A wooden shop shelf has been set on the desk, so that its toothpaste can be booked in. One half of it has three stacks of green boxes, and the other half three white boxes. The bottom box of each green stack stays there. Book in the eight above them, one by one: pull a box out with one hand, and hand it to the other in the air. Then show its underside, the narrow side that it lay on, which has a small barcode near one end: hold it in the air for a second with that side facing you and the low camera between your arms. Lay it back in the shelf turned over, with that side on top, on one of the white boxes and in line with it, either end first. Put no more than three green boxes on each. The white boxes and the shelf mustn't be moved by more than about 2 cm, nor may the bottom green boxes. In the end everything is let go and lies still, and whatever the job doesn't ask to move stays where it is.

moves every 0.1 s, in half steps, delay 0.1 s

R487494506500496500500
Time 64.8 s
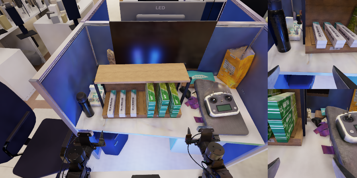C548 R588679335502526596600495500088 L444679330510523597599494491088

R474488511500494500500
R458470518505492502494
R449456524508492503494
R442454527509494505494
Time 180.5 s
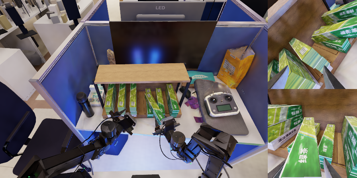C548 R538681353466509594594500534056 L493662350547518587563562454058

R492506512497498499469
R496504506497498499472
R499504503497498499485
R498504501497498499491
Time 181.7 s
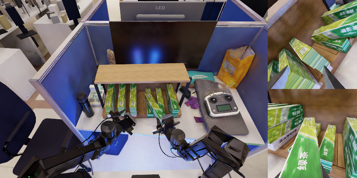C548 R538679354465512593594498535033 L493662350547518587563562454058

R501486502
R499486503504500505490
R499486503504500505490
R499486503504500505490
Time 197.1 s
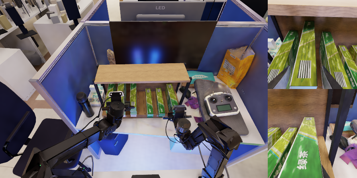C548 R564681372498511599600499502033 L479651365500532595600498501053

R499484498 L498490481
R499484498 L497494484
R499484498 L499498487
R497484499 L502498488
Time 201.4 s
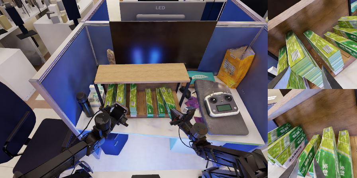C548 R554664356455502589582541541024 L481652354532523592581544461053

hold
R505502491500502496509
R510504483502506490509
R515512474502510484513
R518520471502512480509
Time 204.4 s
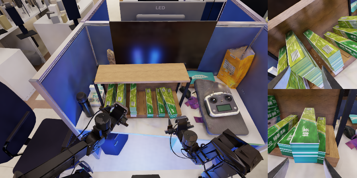C548 R559683357481515597598499519058 L481652354532523592581544461053

R492488532508498503500
R491494534
R491502526
R494508516497498499493
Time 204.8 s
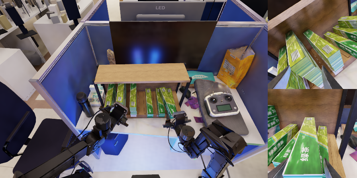C548 R558681363481509598598500519058 L481652354532523592581544461053

R496508515497498499493
R496506511497498499469
R498506505497500499472
R498506501497500499485
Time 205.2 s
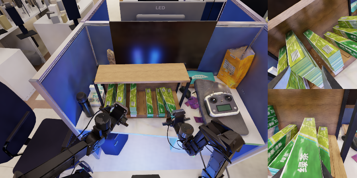C548 R557681365481510598598500519035 L481652354532523592581544461053

R498506501497500499491
R499500498497500499491
R498494496497500499492
R499486494
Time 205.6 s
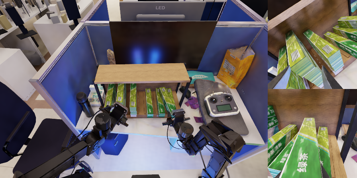C548 R557681365481511598598500519033 L481652354532523592581544461053

R501480493
R501480493
R499480494
R499482498
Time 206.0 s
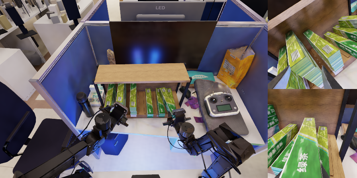C548 R558679364481513597598499520033 L481652354532523592581544461053

R500484500
R500484500
R501484502505500502490
R501486502505500502490
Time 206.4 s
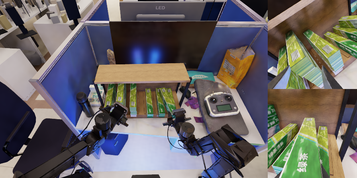C548 R558679363481514597598499520033 L481652354532523592581544461053

R499486503505500502490
R498486501505500502490
R501486502
R501490502
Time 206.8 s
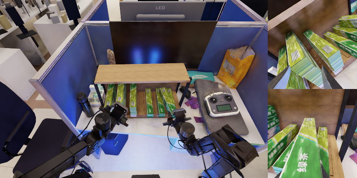C548 R558678363481512597598499520033 L481652354532523592581544461053

R500496500
R498498501
hold
hold
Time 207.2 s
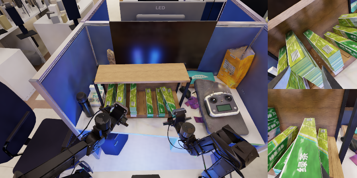C548 R558677364481511598598499519033 L481652354532523592581544461053

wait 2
R498498494499492507490 L501502497502502504500
R493496490496486515490 L502502495503506507500
R487492480491478526490 L503506492505512511500
R484494474487474530490 L504508489506516515500
R481496467484470533490 L505510487510518518500
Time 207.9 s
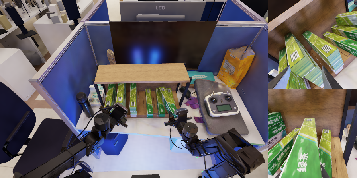C548 R556674361469510595595512529033 L482653353536523590575550457053

R480496463481470532490 L506512484512522519500
R477496458479470533490 L508512483513524520500
R478496455479468531490 L510512483516526521500
R479498450476468530490 L511512480519528524500
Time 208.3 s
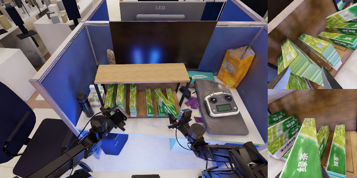C548 R553672354451511587584534543033 L483655350546520586562562452053

R476498449476468530490 L511514480521530524500
R475498448474470531490 L510514478524532525500
R475498448473468529490 L512514477526532524500
R477496447471470528490 L513514475527532521505
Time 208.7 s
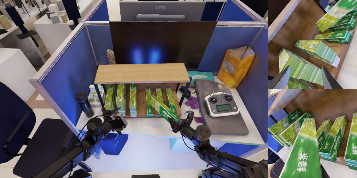C548 R550669345434510575566555551033 L484657347559516579543576452053

R477498447471468528490 L513514475527532521505
R476498449470468526490 L513514475528532520500
R476498449469468524490 L513514475528534519500
R475494452467470525490 L510514474529534518500
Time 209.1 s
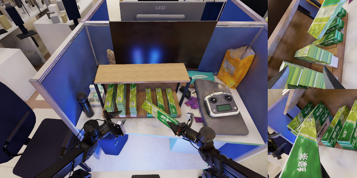C548 R546667336420507560546572552034 L486660343572512568524588459058

R476496454466470523490 L510514474531532515500
R476496460466470523490 L511514471532532512505
R478494464466468521490 L510510472532532512505
R478490468468468521490 L510508472531530511500
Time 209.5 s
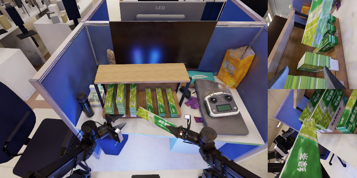C548 R541666329410505543526587543034 L487662339584506554510596474062

R478488470467470519490 L509510474528530510500
R480490474466470517490 L507510475525528507500
R482494479468472512490 L506508478522524506500
R487496486477480508490 L504504483517516504500
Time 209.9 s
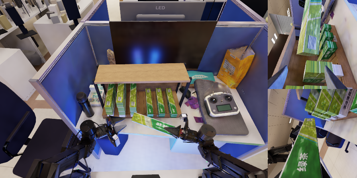C548 R538663325404502526510595528034 L489663335592502540502599489062

R488500488476480506490 L503506486512512503500
R486502489473478507490 L503508486512512502500
R488502488476480506490 L502508488509512500500
R488504488477482503490 L502506488507510501500
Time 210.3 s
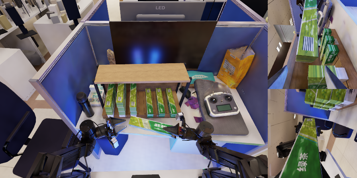C548 R536663324401500515503599516034 L489663334594500533501600498062

R486506489477482501490 L502506488507510501500
R492508491483486501490 L501506493503506501500
R497506493489492500490 L500504496
R498504496494496501490 L499504498
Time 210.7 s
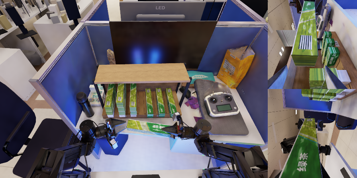C548 R534664323400500508501600508034 L489663333596499529500600501062

L499504498
R501504497 L499504498
R500504496 L501504497
R501504497 L499504498
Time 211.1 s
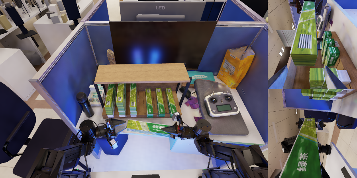C548 R534664323400500507501600507034 L489663332596499529500600501062

L499504498
hold
hold
hold
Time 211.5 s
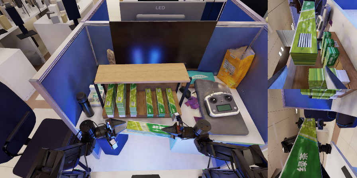C548 R534664322400500507501600506034 L489664332596500529500600500062

hold
L515498495504506500500
L529496492507512501500
L535494491510512502500
L536496493509510500500
L522500499504504500500
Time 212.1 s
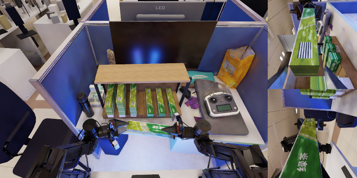C548 R534664322400500507501600506034 L495664330598500521500600504062

L519496503
L520496502
L516498502
L513498505504498498494
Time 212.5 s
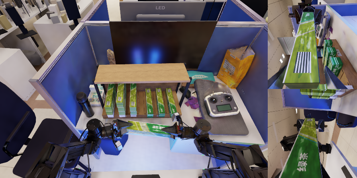C548 R534664322400500507501600506034 L499664329598500520500600504062

L515496504504498498494
L515494504
L514494503502498499489
L514496503502498499490
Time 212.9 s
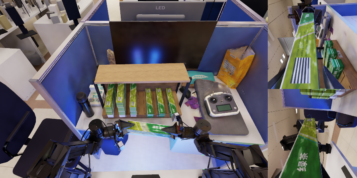C548 R534664322400500507501600506034 L501664329598499520500600505052

L511498504500498500460
L506498504502498499460
L504500505500498500464
L502498506502498499466
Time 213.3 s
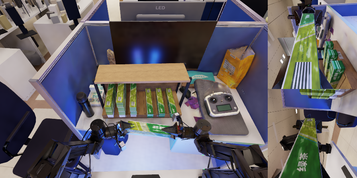C548 R534664322400500507501600505034 L503664329598499520500600505034

R498498501502500499526 L502498504500498500466
R498498501502500499526 L502498504500498500466
R498500501500500500517 L502498504
L501492502
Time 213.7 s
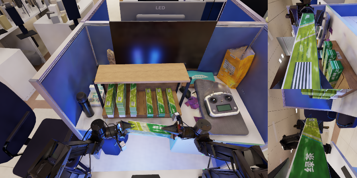C548 R534664323400500507501600507058 L503665329598500521499600503034

L501492502
L501494502
L500494500
hold
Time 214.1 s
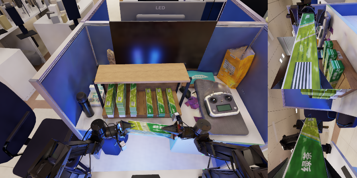C548 R534664323400500507501600507058 L503664330598499521500600505034

hold
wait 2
R516500502500508500500
R530500504500516500500
R545500509501524502500
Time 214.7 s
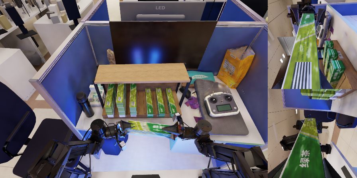C548 R536664323401500511501600507058 L503664330598499521500600505034

R553500512499528503500
R555496511501528502506
R554494509501528502506
R550498511503526501505 L500500504494492501490
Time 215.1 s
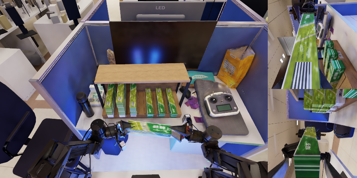C548 R547663325405499530501600507063 L503664330598499521500600505034

R547500512504524498500 L500500509487486499490
R543496514509522496500 L497502514476478500490
R539498516510522493500 L495504519469474498490
R535498515514522492500 L495502524465470495490
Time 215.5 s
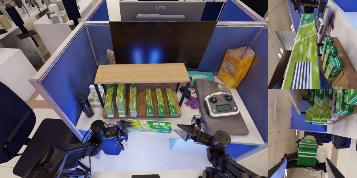C548 R555663328411499545504599511065 L503662332595501532500600496034

R534500518515522489500 L493502525463468494490
R533500521517522488505 L494500527463468494490
R531500521518522486505 L495498528464468492490
R528498520521522482505 L494494531465468489490
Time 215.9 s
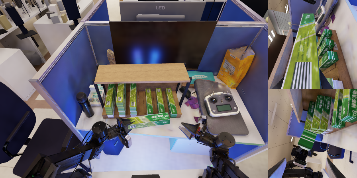C548 R561662331418499557513597521069 L502662336586507550506597476034

R526498519522522480500 L493490534467466488490
R522498521523522477500 L493486534468468486490
R522498521524522474500 L493486534468468486490
R520498522523522473500 L495484533469468483490
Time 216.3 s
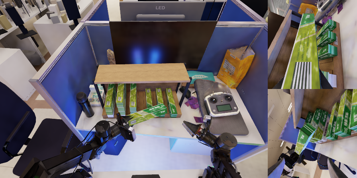C548 R566662334426501568529590531072 L501660342575513565519589459034

R518500521522520471500 L495484533470468480490
R515498520521520469506 L494484535472468480490
R514498518522518466506 L494484535472468480490
R512498519522518464505 L494484535473468477490
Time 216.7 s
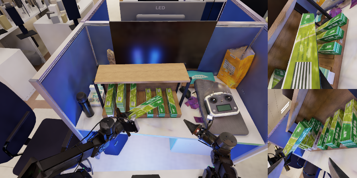C548 R568661337436503576549578538077 L500658348562519576537578450034

R512498517519518463500 L495486535473468477490
R509496516519516463500 L495486535474466476490
R508498514519516463500 L495488535476466475490
R507496512516516462500 L494490535477466473490
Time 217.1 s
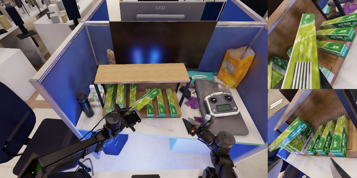C548 R569661340445507583569560541079 L500656354548525584557564448034

R507494512516514462500 L494490535479468472490
R506496513515514463506 L493490534481468471490
R505496511515512463506 L495492533482466469490
R504494509514512466505 L495494533484466468490
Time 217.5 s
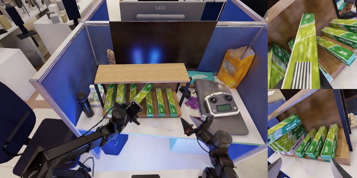C548 R570661342454511588583539539084 L499655360535530589576547455034

R504494509512510467500 L495496533485466470490
R503494507511510469500 L494498531486466469490
R502492506511508469500 L492498527488466468490
R504494505506506480500 L495498518493478479490
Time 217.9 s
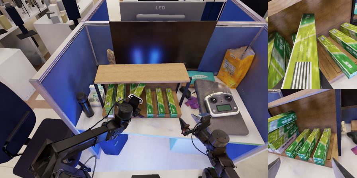C548 R570661343461513591591520537086 L499656365521533592591529469034

R504492505505504482500 L494498516495478478490
R502492504504504485500 L496498517495476478490
R499494503504504485500 L494498516496478480490
R499494503505504487500 L493498514497476477490
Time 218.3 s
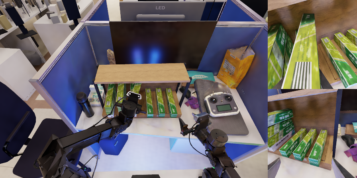C548 R570660343464515592593510535086 L498656368514535593596516479034

R501494502504504485500 L492498517498474475490
R502492504504502489500 L492498512498478481490
R501492502503502492500 L491498510499480483490
R499492503503502492500 L493498509499480483490
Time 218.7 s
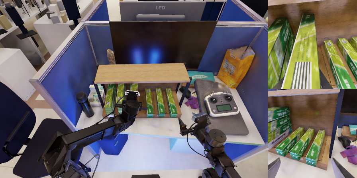C548 R570660343467516593594503533086 L498657370507535593600504491034

R501492502504502494500 L494498507500486489490
R501494502 L494496502500492496490
R501494502 L494494502
R501494502 L494494502
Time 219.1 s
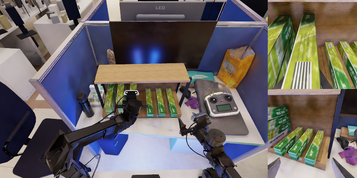C548 R570660344468516593595500533086 L498657371504536593600499496034

R500494500 L494496502
R500492500 L494496502
R500494500 L496496502
R500496500 L498498501
hold
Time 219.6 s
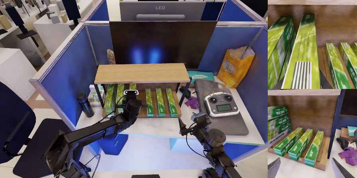C548 R570660344468516593595500533086 L497656371503535594600499498034

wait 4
L500502500
L500506500
L500508500
L500510500500498500490
L500510500
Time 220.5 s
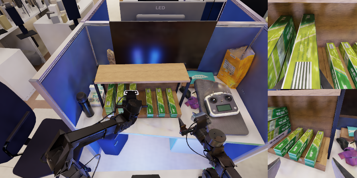C548 R570659344468515593595500533086 L497657371502535594600499498034

L500508500
L500506500500500500520
L500506500500500500520
L499506498500500500517
